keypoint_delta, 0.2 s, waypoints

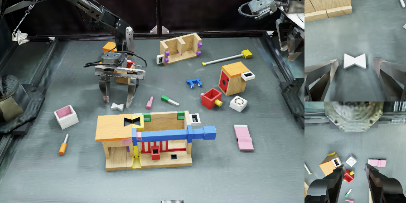R 323 377 557, 0 100 0, -1 0 -100, 36. L -124 570 586, -13 71 -69, -98 0 19, 56. Camera 586, -2 70 72, 100 3 0

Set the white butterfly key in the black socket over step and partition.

R500500500500500505500500496 L500504498496501501504501499
